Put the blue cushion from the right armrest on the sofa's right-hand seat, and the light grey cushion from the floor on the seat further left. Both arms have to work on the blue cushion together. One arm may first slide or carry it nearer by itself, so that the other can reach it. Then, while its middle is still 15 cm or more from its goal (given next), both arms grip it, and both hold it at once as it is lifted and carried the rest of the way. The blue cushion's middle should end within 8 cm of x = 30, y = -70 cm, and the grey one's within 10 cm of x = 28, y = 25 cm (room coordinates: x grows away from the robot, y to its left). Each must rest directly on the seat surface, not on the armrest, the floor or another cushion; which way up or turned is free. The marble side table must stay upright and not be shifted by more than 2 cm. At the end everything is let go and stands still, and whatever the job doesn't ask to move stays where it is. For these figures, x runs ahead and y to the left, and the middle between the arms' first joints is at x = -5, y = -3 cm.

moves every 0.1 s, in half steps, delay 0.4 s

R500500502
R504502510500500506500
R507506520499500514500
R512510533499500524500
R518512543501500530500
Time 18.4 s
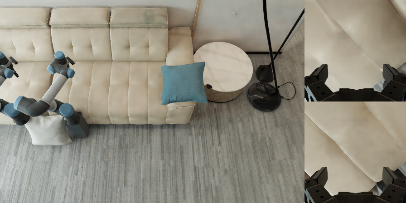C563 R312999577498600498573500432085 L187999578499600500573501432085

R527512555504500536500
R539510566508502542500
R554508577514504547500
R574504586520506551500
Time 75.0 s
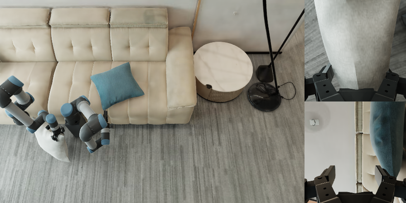C563 R398999499497473596499596527062 L289999444502595470552525581066

L501472478498504490490
L499470480498502490490
L495466476499502488490
L495466478500502490490
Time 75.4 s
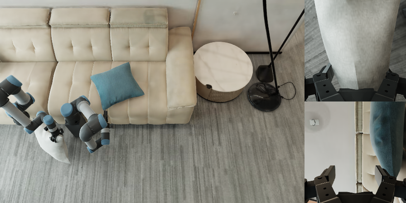C563 R398999499497473596499596527062 L289999439506595470556522580066

L495466478501502488490
L495468480500502490490
L495468480499502488490
L495472482498502490490
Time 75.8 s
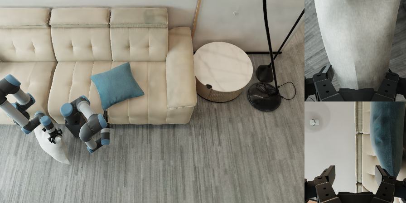C563 R398999499497473596499596527062 L288999436511595470558519579065

L493472484498502490490
L491470484498500490490
L487468483499502488490
L487468483499502488490
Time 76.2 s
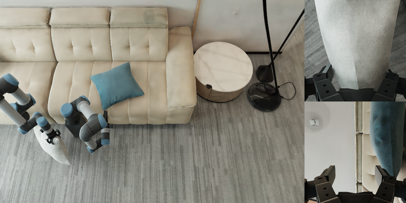C563 R398999499497473596499596527062 L287999433516594470560514578065

L487468483499502488490
L489466483499502488490
L487468485497502488490
L491474488498502490490
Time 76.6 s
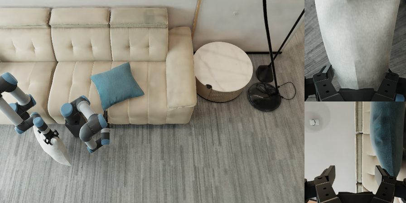C563 R398999499497473596499596527062 L285999430522593470562511578065

L488476489496502490490
L489472487496504490490
L485468485495504488490
L487466483497504488490
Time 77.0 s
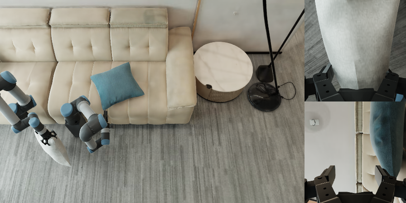C563 R398999499497473596499596527062 L283999427528591469564507577065

L487468485497504486490
L487466485497506486490
L488474489496504490490
L486474489494506490490
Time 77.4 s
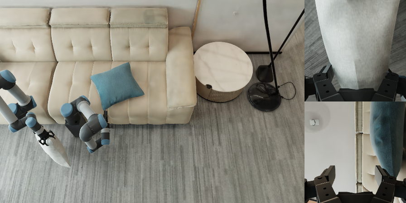C563 R398999499497473596499596527062 L281999425533589467565504575065

L484474489494508490490
L481470487493512486490
L481470487493512486490
L483472487493510486490
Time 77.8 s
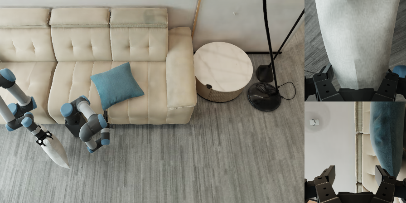C563 R398999499497473596499596527062 L279999423538585465568500574065

L480472489493514488490
L478472489491518488490
L474474491489522487490
L478480491490516490490
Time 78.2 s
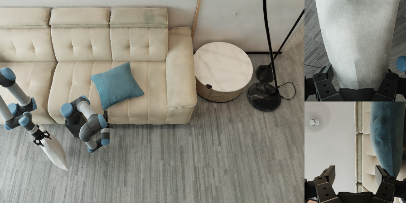C563 R398999499497473596499596527062 L275999421542581459572497569065

L478480493486522491490
L478478491482528491490
L478478493478538495490
L482482495478538497490
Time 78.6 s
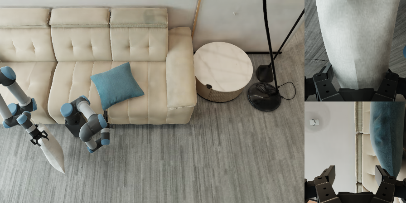C563 R398999499497473596499596527062 L271999420543575451579495561065

L490490500486526499490
L496494500494512500490
hold
L502496500
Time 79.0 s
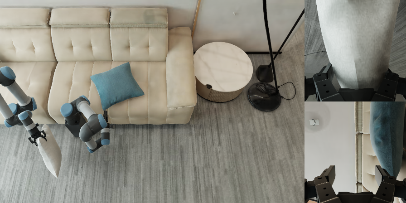C563 R398999499497473596499596527062 L268999418536568436588497547065

L500494498
L500494498
L500496498
L502496498
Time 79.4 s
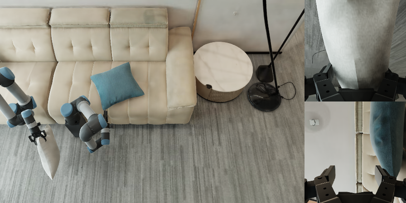C563 R398999499497473596499596527062 L267999419530566431592499539065

L502496498
L500496498
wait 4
L504496500
L512492503
L522482507502498500490
L533472514
L545462520504500500490
L555452529504500502490
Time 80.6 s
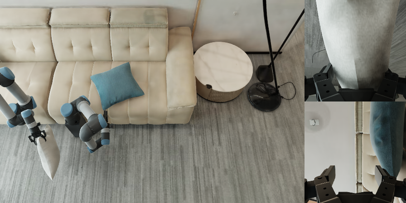C563 R398999499497473596499596527062 L267999418530565431592499539065

L558438539506500502490
L562424551506498504490
L561410563
L559400575502498504490
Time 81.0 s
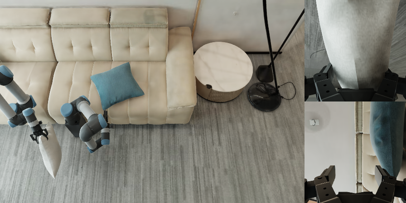C563 R398999499497473596499596527062 L273999421530567432592498540064

L550388586
L539378598500498504490
L525370605498498504490
L511364611496496504490
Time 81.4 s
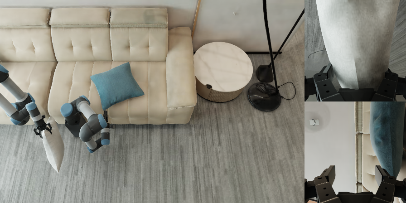C563 R398999499497473596499596527062 L284999431529570435592499540064

L495362612494496502490
L481362609492496500490
L467366603492496500490
L458374594492496500490
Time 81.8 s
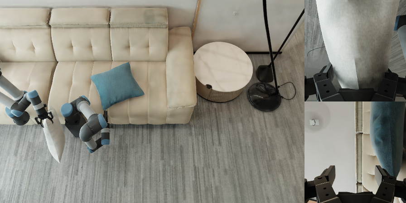C563 R398999499497473596499596527062 L290994448528571435591502541064

L450382584492496500490
L449394572490496498490
L449408558492496498490
L456426544492496496490
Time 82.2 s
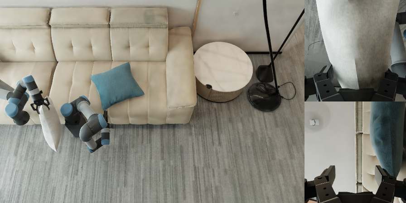C563 R398999499497473596499596527062 L287970467529568433590505544064

L465444530496496498490
L477464517
L488482507
L496494502
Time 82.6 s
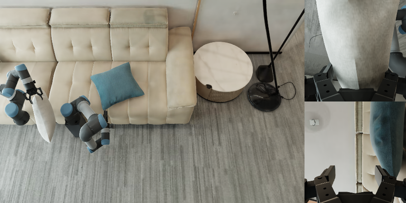C563 R398999499497473596499596527062 L278953480531565430589506546064

hold
hold
hold
hold
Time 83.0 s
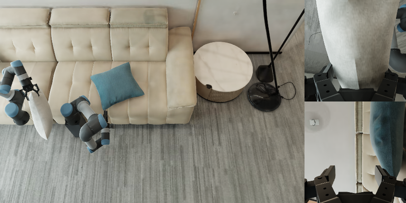C563 R398999499497473596499596527062 L274947483533564430588506547064

L500496504
L501492518
L502488538504498500490
L501484560506496502490
L496480578510496504490
L492476592508496504490
L481470601508496504490
L471466607506496506490
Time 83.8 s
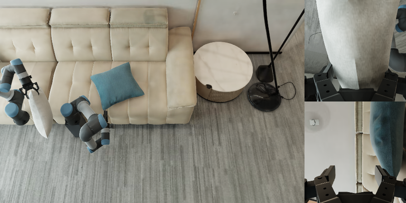C563 R398999499497473596499596527062 L274945487533564431588506548064

L457462610504496506490
L447460606500496506490
L437458599
L432456589496496502490
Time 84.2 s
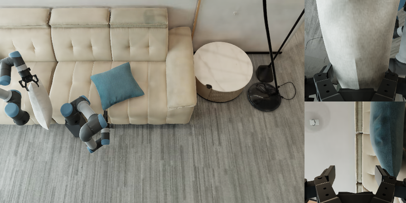C563 R398999499497473596499596527062 L271941503533568435586506550064

L426456579494496500490
L427456565492494500490
L429458553490496498490
L438464541490496498490
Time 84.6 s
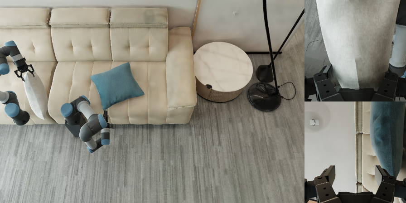C563 R398999499497473596499596527062 L261933521533570436585508552064

L448470532492496496490
L461478522494496498490
L477486513
L492494508
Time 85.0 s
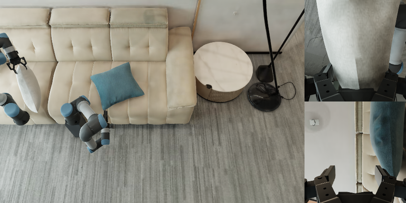C563 R398999499497473596499596527062 L248925533535566434584510554064

hold
hold
hold
hold
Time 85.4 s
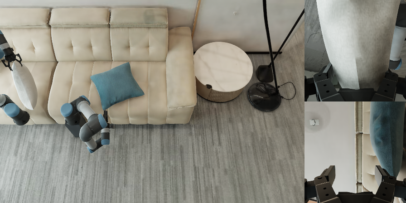C563 R398999499497473596499596527062 L241921536537564433583510555064

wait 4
L494502510
L478508537504498502490
L452518574508496504490
L419526608512494507490
L384532629512494509490
L348534633510496508490
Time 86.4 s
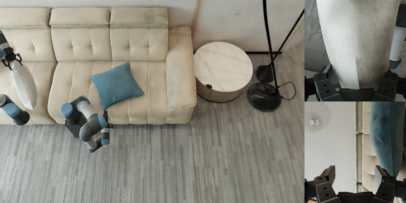C563 R398999499497473596499596527062 L240921537537564433583510555064

L318536624506498508490
L295536603502498506490
L284532576498500506490
L292528548494502502490
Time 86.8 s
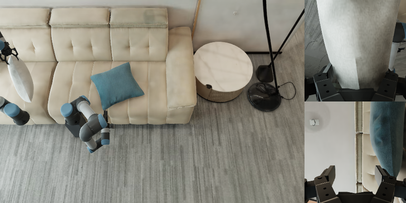C563 R398999499497473596499596527062 L225926556537570438580510559064

L315522523492502500490
L354518507494502498490
L406510500
L458504498
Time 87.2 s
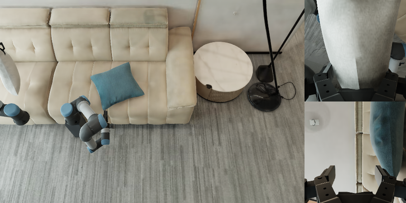C563 R398999499497473596499596527062 L189932574534572439579513559064

L490502500
hold
hold
hold
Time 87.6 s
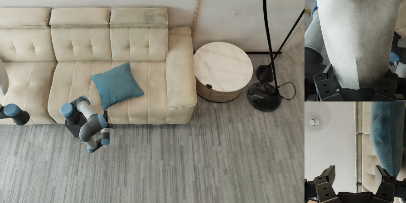C563 R398999499497473596499596527062 L164934576534569437580514558064

L500512502498500498490
L498524504
L496532504
L496526502
L508516506498500502490
L520508511496500504490
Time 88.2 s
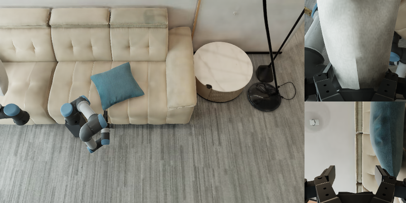C563 R398999499497473596499596527062 L164936576534569436580514558064

L527506517496500506490
L527506519496500506490
L527506521496500508490
L525506521496502506490
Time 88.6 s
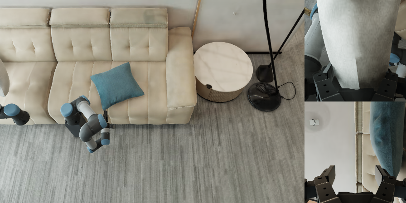C563 R398999499497473596499596527062 L164940577534568435580514558064

L527508519496502506490
L527508517496502506490
L529508517496502508490
L529508517496502506490
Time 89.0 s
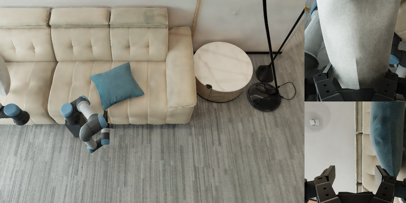C563 R398999499497473596499596527062 L169941580532568434580519557064

L529510517496502506490
L529510517496502506490
L529510517496502506490
L529510517496502506490
